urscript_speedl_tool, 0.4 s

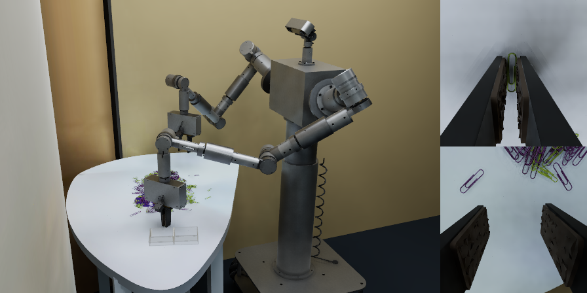R -157 731 1973, -1 100 0, -87 -1 50, 39. L -191 827 1481, 0 100 0, -87 0 50, 7. Camera 839, 0 34 94, 100 0 0

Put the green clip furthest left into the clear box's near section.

speedl(in_tool([0.000, 0.000, 0.000, 0.00, 0.00, 0.00]), a=5) # right
rq_move(125) # right
speedl(in_tool([0.003, -0.017, -0.060, 0.00, 0.00, 0.00]), a=5) # left
rq_move(246) # left
